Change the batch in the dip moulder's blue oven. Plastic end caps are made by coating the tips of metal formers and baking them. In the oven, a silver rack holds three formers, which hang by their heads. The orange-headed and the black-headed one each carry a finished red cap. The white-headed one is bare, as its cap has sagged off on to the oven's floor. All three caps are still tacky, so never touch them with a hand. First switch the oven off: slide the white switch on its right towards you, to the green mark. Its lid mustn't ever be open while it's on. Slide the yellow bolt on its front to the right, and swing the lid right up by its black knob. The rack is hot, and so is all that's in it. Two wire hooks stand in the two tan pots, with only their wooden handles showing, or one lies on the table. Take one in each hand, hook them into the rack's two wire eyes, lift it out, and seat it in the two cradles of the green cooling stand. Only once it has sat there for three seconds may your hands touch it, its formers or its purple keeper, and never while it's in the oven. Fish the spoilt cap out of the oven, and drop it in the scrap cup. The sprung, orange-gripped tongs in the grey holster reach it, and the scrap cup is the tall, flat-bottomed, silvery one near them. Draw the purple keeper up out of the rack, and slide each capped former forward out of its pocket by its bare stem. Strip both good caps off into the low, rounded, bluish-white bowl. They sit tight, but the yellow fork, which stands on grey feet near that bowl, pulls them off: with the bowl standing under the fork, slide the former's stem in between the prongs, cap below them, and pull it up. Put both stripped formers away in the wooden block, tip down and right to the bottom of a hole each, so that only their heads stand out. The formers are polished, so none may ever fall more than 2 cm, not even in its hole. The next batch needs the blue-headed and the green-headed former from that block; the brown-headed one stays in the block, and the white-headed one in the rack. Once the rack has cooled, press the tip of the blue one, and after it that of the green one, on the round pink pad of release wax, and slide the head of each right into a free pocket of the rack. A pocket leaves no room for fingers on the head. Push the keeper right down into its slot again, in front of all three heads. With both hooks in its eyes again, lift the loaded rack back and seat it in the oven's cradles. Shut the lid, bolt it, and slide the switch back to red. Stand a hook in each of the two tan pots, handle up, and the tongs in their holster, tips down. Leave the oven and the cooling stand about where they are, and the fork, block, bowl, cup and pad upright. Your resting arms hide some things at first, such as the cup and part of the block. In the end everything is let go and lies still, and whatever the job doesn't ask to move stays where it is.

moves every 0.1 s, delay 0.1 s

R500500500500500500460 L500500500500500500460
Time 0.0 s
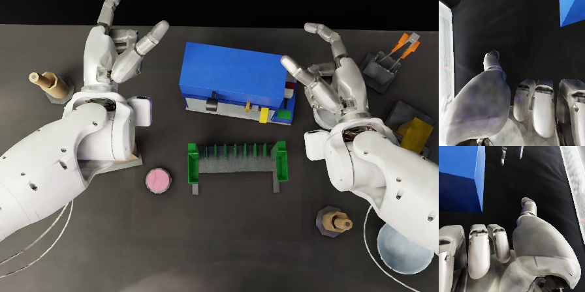C581 R528666315415497552457445428093e599626216 L469657329581488558450539577099e401628226

R500500500500500500460 L500500500500500500460
R500500500500500500465 L500500500500500500460
R500500500500500500480 L500500500500500500474
R500500500500500500494 L500500500500500500493
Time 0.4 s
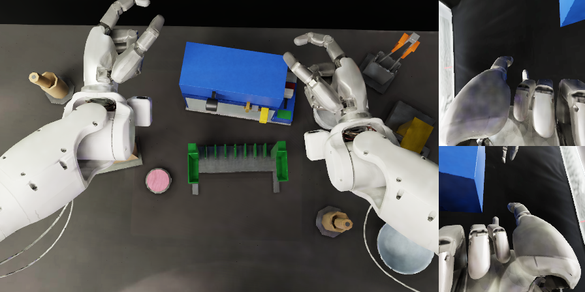C581 R528666315415497552457445428030e599626216 L469657329581488558450539577029e401628226

hold
hold
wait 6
R497498499500497498500e501496501
R490495495501491492500e503486504
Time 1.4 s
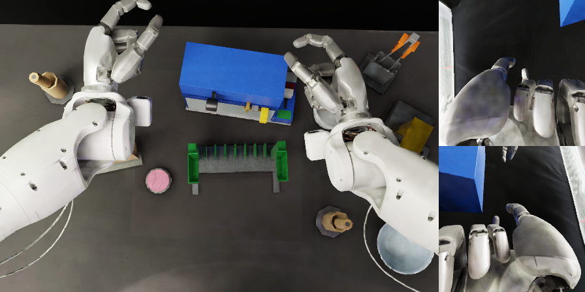C581 R527666314414498551458446427030e599624217 L469657329581488558450539577029e401628226

R485493490501484484500e505474506
R489495485500479477500e507464506
R500501482499479471500e508458503
R515508481498482467500e508457499
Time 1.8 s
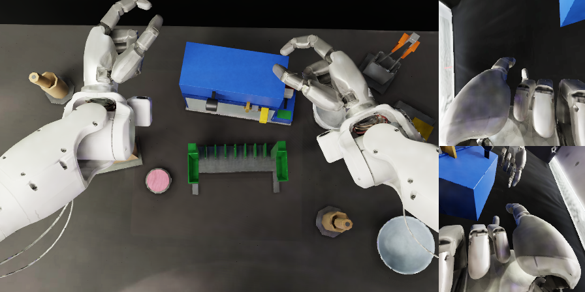C581 R523665308408530524465459416030e602612218 L469657329581488558450539577029e401628226

R530511483497486466500e508459495
R539510486497490468500e507464492
R538507490498494475500e505473492
R525504495499497485500e503484495
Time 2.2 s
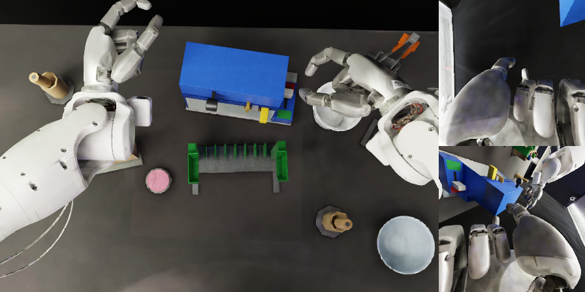C581 R538670301429570508463472411030e604597216 L469657329581488558450539577029e401628226

R509501499499499495500e501495498
hold
hold
hold
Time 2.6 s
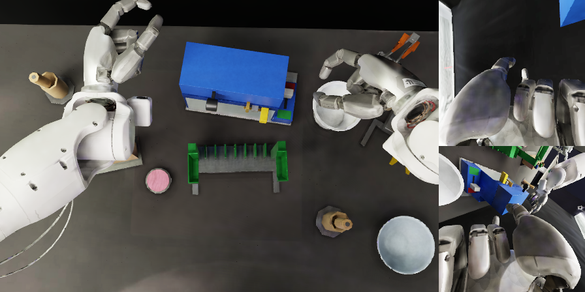C581 R540670301432573507463473411030e604594217 L469657329581488558450539577029e401628226

hold
R500506500500500497500e497500503
R497521503500499490500e489500513
R494537506500498483500e477501525
R492545507501496477500e468502531
R490545509504494475500e461504533
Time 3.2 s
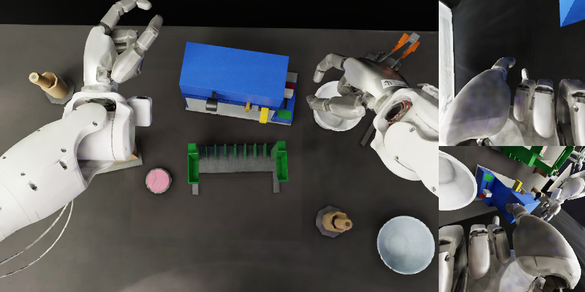C581 R539685303452587506460484410030e595595224 L469657329581488558450539577029e401628226

R487539511506493476500e457505531
R484530511507493479500e459506525
R484520510507494484500e466506518
R489510506505496491500e479504510
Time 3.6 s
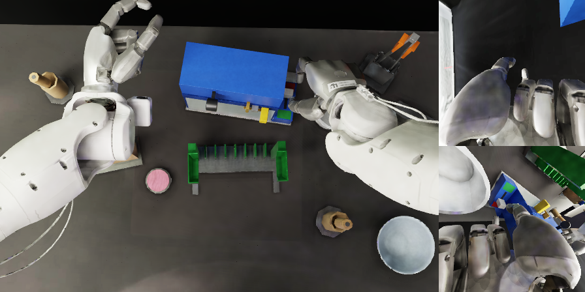C581 R533698308481597512466505406030e581597234 L469657329581488558450539577029e401628226

R495503502502498497500e493501503
hold
hold
hold
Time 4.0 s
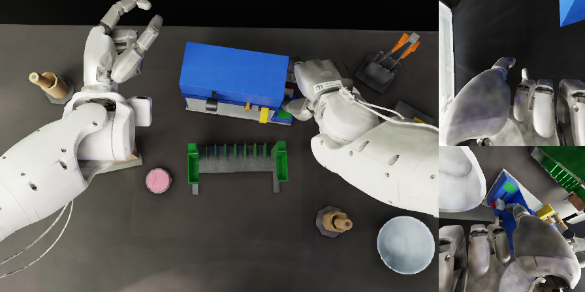C581 R532699309483598513468507406030e577598236 L469657329581488558450539577029e401628226

hold
R500505500
R499510501
R498511501
R498508500
R498506500
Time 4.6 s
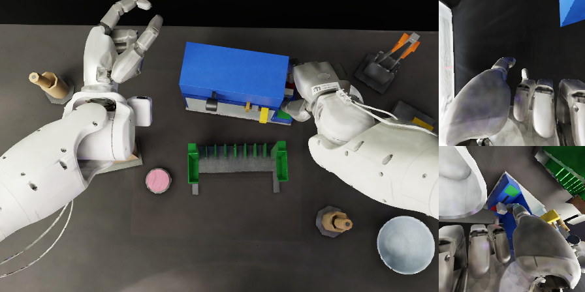C581 R532703309483598513468507406030e576601237 L469657329581488558450539577029e401628226

R499505501
R499504501
R498504501e493500503
R499503500e493499503
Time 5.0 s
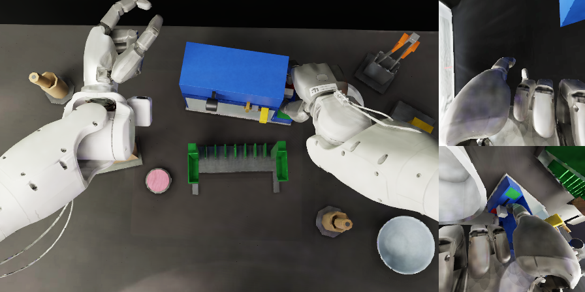C581 R531705309483598513468507406030e574602237 L469657329581488558450539577029e401628226

R499501501
R499500501500501500470
R499500500499501500470
R501498501500500500489
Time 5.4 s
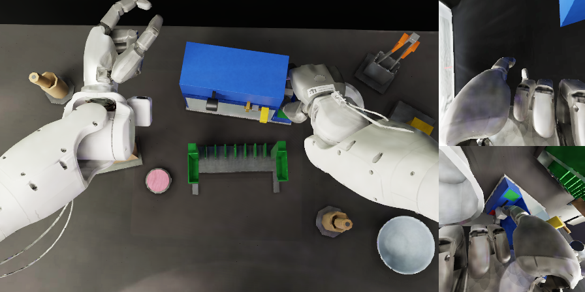C581 R531706309483598513468507405013e573602238 L469657329581488558450539577029e401628226

R501498500500500501489
R501499501501501501489
R501499499
R500499497
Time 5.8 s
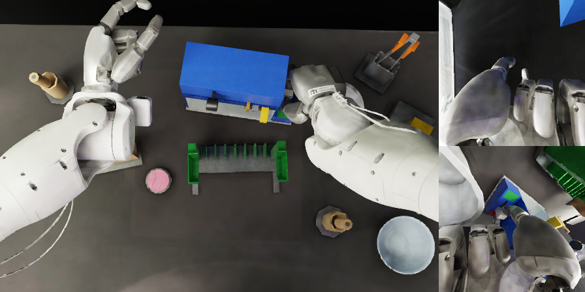C581 R531706308482598513468507405013e573602238 L469657329581488558450539577029e401628226

R500499497
R500499497
R500499498
R500499498
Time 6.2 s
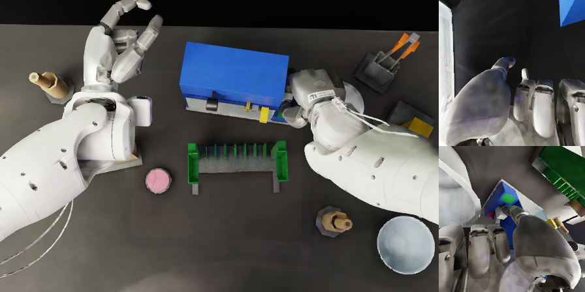C581 R530706306482598513468507406013e574601238 L469657329581488558450539577029e401628226

R500499498e495494502
R500499498e494494502
R500498498
R500499498
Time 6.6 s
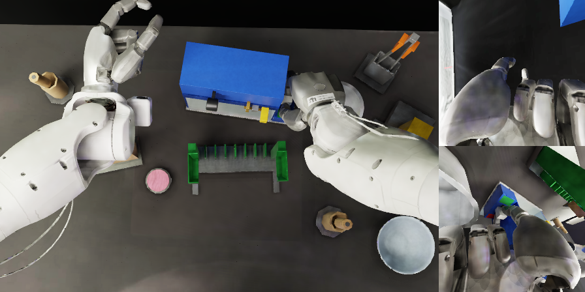C581 R530706305482598513468507405013e573600238 L469657329581488558450539577029e401628226

R500499498
hold
R500499499
R500499498
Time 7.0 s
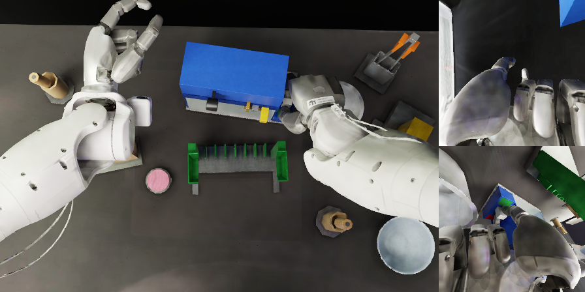C581 R530706304482598513468507406013e572599238 L469657329581488558450539577029e401628226

hold
R500499499e494494502
R500499498e493493502
hold
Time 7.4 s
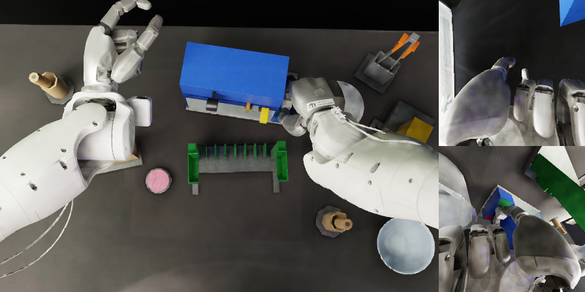C581 R530706302482598513468507406013e572598238 L469657329581488558450539577029e401628226

hold
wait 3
R500499500500500500519
R500499500500500500519
R500499501500500500513
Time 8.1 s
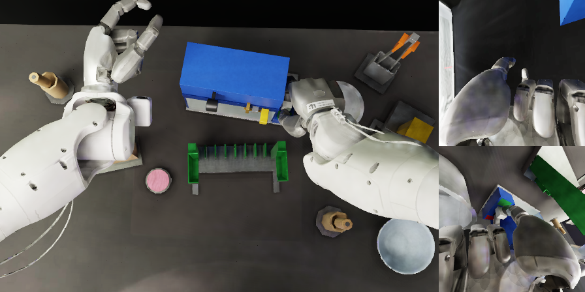C581 R530705303482597514468508406026e571597238 L469657329581488558450539577029e401628226

hold
hold
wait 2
R501494499
R502488499
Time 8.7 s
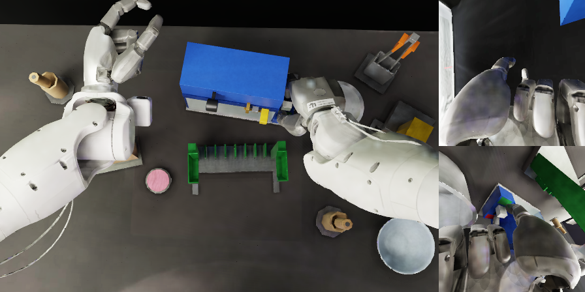C581 R530704302482598513468507406027e571596238 L469657329581488558450539577029e401628226

R502489501
R502490500
R503487500
R502492501
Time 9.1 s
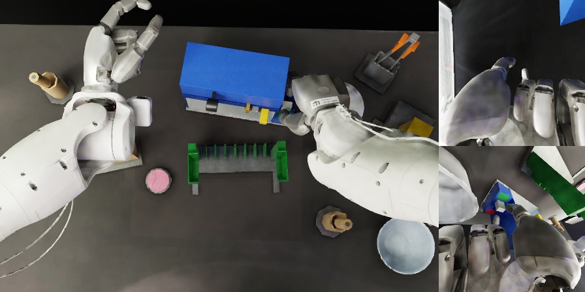C581 R531699302482598513468507406027e572593237 L469657329581488558450539577029e401628226

R501498501e494495501
Re494496501
hold
hold
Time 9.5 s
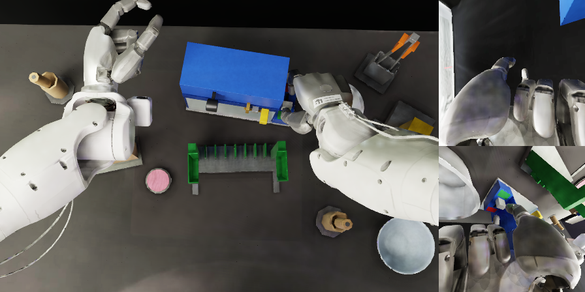C581 R531699302483598513468507406027e573590237 L469657329581488558450539577029e401628226

R507496499500499499500e504495498
R526488494501495498500e517485491
R546478485501491498500e533475480
R555472472499489500500e543469469
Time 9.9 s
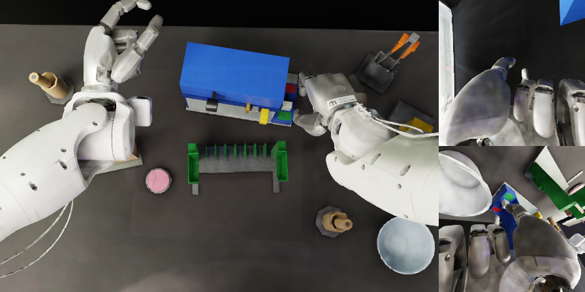C581 R542694299484598512475508403027e580585231 L469657329581488558450539577029e401628226

R550472459497487503500e546470460
R536475449496487507500e545477455
R519479447497488509500e539485455
R506484455498490509500e529492463
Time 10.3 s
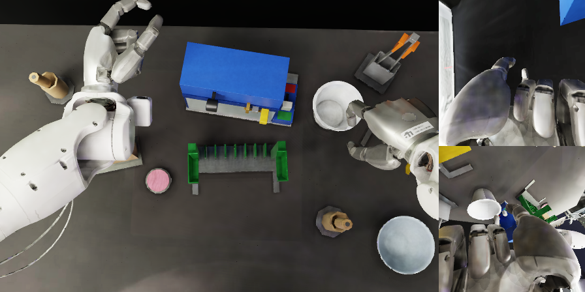C581 R558683278474596503495502400027e597575217 L469657329581488558450539577029e401628226

R500490472498494506500e516497477
R499496490499498502500e506499492
hold
hold
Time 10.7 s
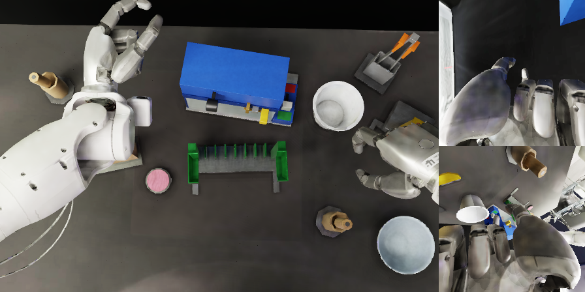C581 R558680271468595500500500400027e604575208 L469657329581488558450539577029e401628226

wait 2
R498505485499496504500e507505494
R490512449498489512500e521517480
R481514424497484519500e528525469
R482507439498487517500e521522474
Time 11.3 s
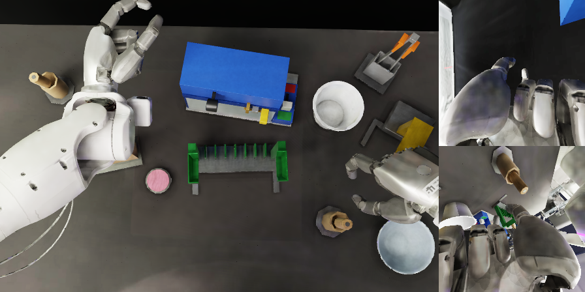C581 R553684251454588491517499401027e609578203 L469657329581488558450539577029e401628226

R492502475500495507500e509509488
R499500497
hold
hold
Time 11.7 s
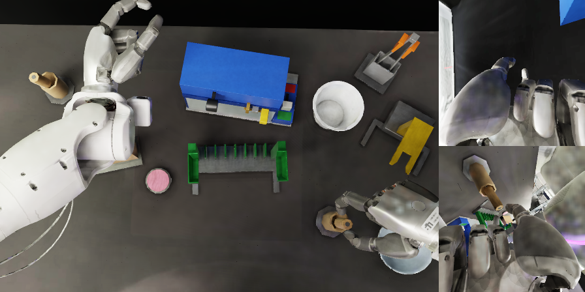C581 R552685245449585489521499402027e613583198 L469657329581488558450539577029e401628226

hold
R501504499504500502513
R501509498508500504513
R501511498506501503496
R501510498503501502494
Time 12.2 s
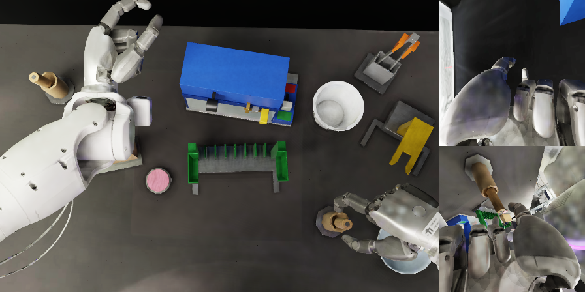C581 R552688244446584496521508402036e614587197 L469657329581488558450539577029e401628226

R500508499
R500507500e504510495
R500505500e504509493
R500504500
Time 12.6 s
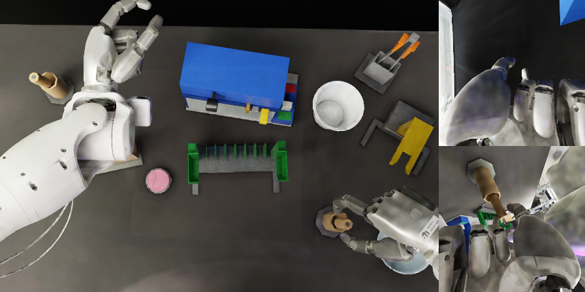C581 R552691244445583497520510403033e615591197 L469657329581488558450539577029e401628226

R500503500
R501502500
R501501501500500500467
R500501500500500500467
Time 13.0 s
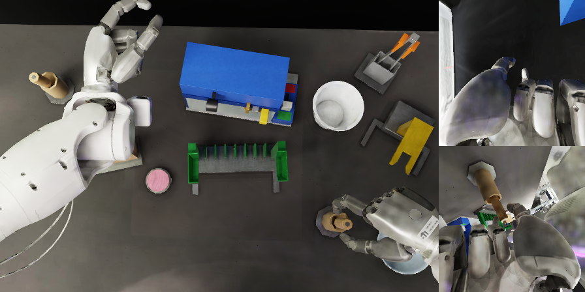C581 R552692244445583497520509403016e616592197 L469657329581488558450539577029e401628226

R500501500500500500486e502502496
R500500500500500500486e502502496
R500500500499500500486
R500494500
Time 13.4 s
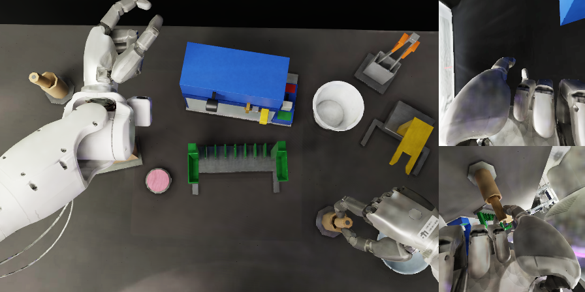C581 R552692244445583496520509402016e616592196 L469657329581488558450539577029e401628226

R500488500
R500486501
R500490501499500500490
R499489501
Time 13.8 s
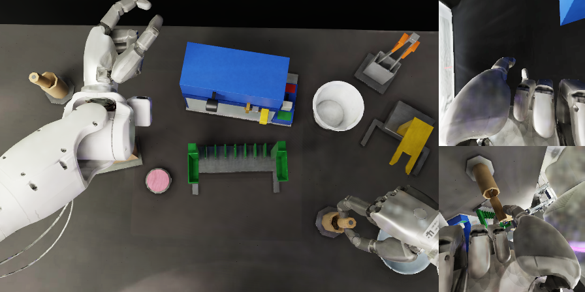C581 R552687244445583495520508402016e616589193 L469657329581488558450539577029e401628226

R499486501
R500486501499500501490
R500486501
R499492501
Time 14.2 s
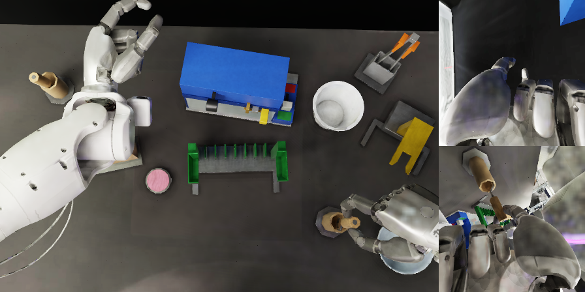C581 R552681244445583494520507402016e616585190 L469657329581488558450539577029e401628226

R499492501
R500487500499500500490
R499485501
R499486501499499500490
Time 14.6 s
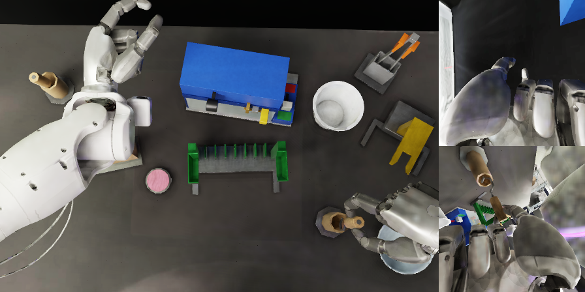C581 R552677245445583494520506402016e616581189 L469657329581488558450539577029e401628226

R499486500
R499488500
R499489501e492484506
R499487500e489481508
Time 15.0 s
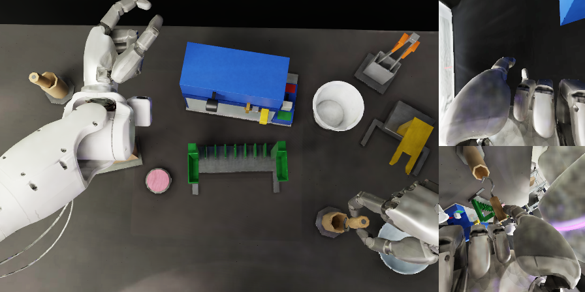C581 R553671245445583493520505402016e614576188 L469657329581488558450539577029e401628226

R499486499
R499488500
R499495500
Re496497506
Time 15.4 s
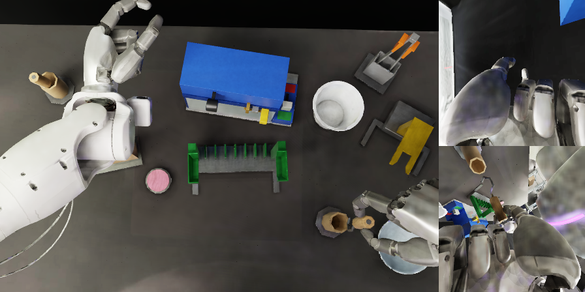C581 R553667245445583493520505402016e611570189 L469657329581488558450539577029e401628226

Re497497506
hold
hold
hold
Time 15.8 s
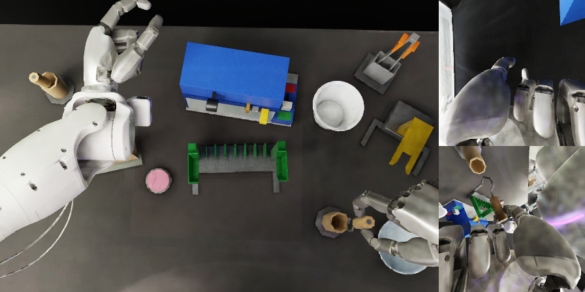C581 R553667245445583493520505402016e610569190 L469657329581488558450539577029e401628226

hold
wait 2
L504498498501502501500e500499500
L514493494503506504500e499495502
L525487488506512508500e499490504
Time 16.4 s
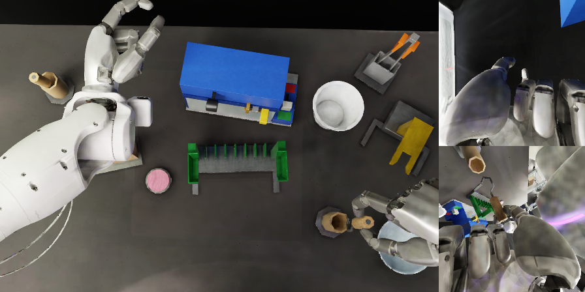C581 R552667245445583493520505402016e610569190 L472656328583489554452536580029e400626227

L533484481509517512500e498487504
L537485475510519516500e498484505
L538488470511521518500e498482505
L534493468511521519500e498482504
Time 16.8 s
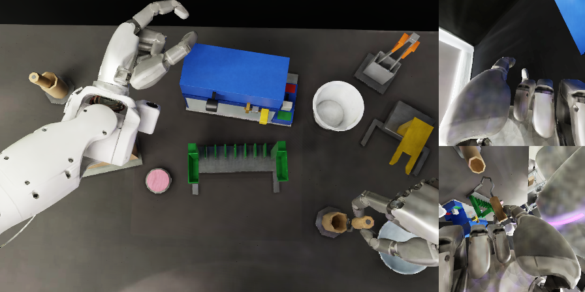C581 R552667245445583493520505402016e610569190 L488650317596505527473513595029e400620228

L528500467511519520500e498482503
L521504469510517519500e498483503
L514505475508514516500e498485502
L508505482506510513500e498489501
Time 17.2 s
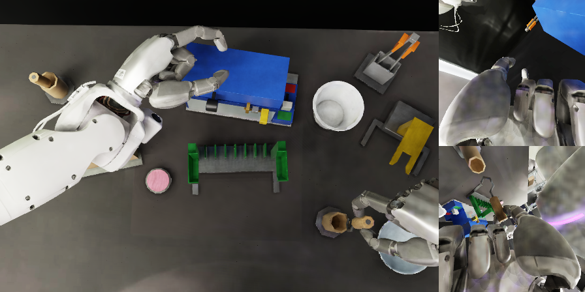C581 R552667245445583493520505402016e610569190 L499651304595530504498494600029e399613230

L504504489504505508500e499493500
L501502496502502502500e500498500
hold
hold
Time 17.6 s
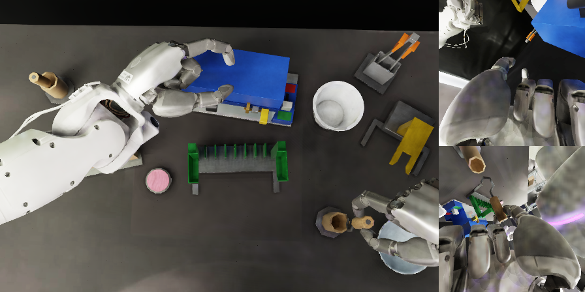C581 R552667245445583493520505402016e610569190 L500652301593536500503491599029e399611230

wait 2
L502501499500501501500e501499501
L506505496501502504500e503498503
L511510492504505508500e506497505
L516514488506508511500e509496507
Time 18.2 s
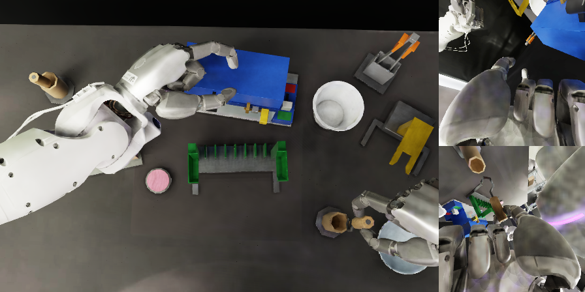C581 R552667245445583493520505402016e610569190 L502654299591542497508488599029e400610231

L518518486508509513500e512495509
L519522484511511516500e515493511
L519525483513512518500e517492512
L518526483514513519500e519491512
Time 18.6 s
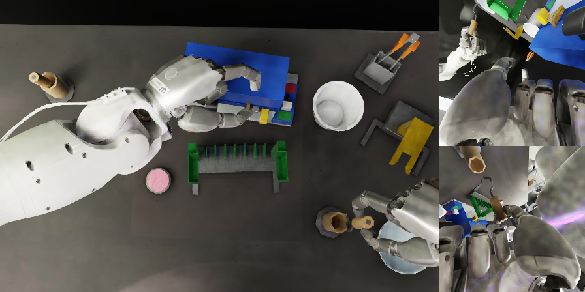C581 R552667245445583493520505402016e610569190 L511664292577564492529477593029e406607236

L515527485516514521500e520490512
L512527488519515521500e522488511
L509526491521515521500e523487511
L506523495522515521500e523487510
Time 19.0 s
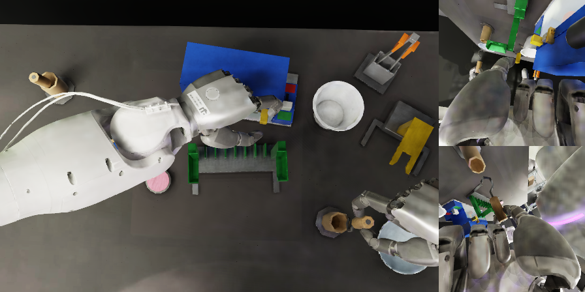C581 R552667245445583493520505402016e610569190 L516676286550587499557467575029e415603241

L503520499522515520500e523486508
L502517502523515518500e524486507
L501513505523515517500e523486506
L501509507522515515500e521487504
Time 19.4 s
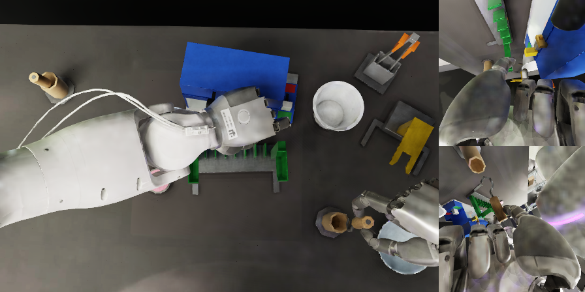C581 R552667245445583493520505402016e610569190 L517684287526594523582466547029e425597244

L501506508520514513500e520488503
L501503508518512511500e518489502
L501501507516511509500e515490501
L501500506513509507500e512492500
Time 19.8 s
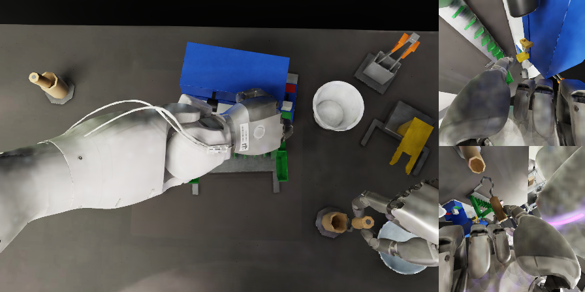C581 R552667245445583493520505402016e610569190 L517686290516588545594472521029e433592245

L501499505510507505500e509494500
L501499503506504503500e505497500
Le501499500
hold
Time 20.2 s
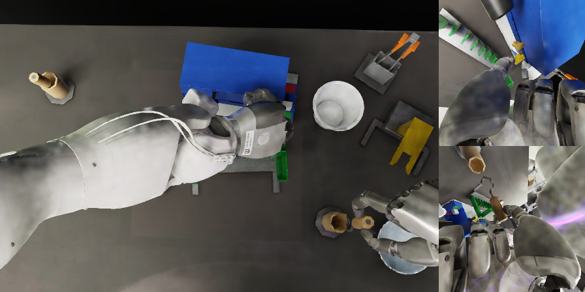C581 R552667245445583493520505402016e610569190 L517685291515584552596476512029e436591245

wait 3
L500504501500500500506
L500508502500500500506
L501509501
L501508500
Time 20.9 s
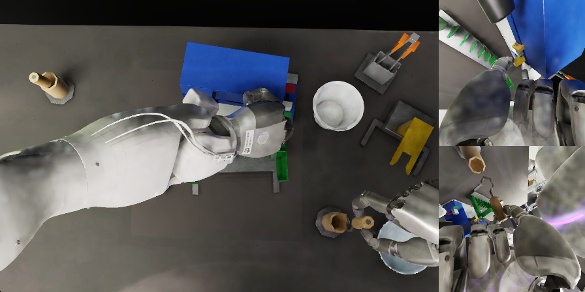C581 R552667245445583493520505402016e610569190 L517688292515584552596476512034e436592245

L501505500
L501504500500500500493
L500505500500500500493
L500504500
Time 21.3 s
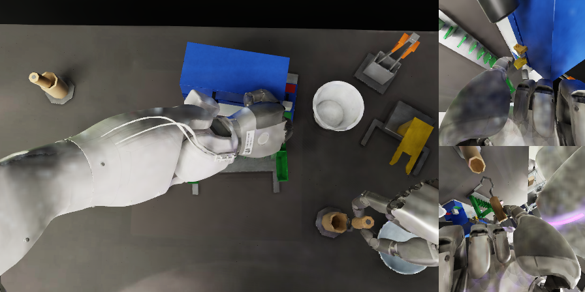C581 R552667245445583493520505402016e610569190 L518690292515584552596476512029e437594246

L501503500
L501504500
L500503500
hold
